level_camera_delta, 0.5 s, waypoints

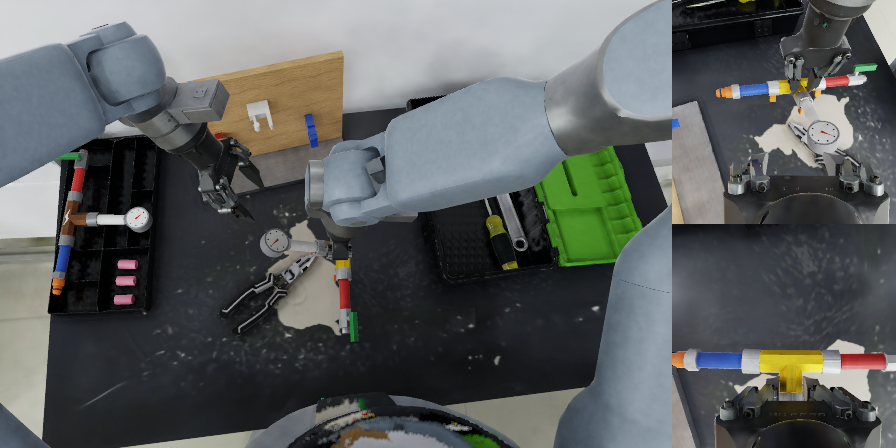R -6 849 261, -11 99 3, 3 3 -100, 24. L -129 753 309, 40 90 -19, -17 -13 -98, 61. Camera 940, 0 94 34, 100 0 0

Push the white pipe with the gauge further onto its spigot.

R496499515495534496476 L504508499500500500501
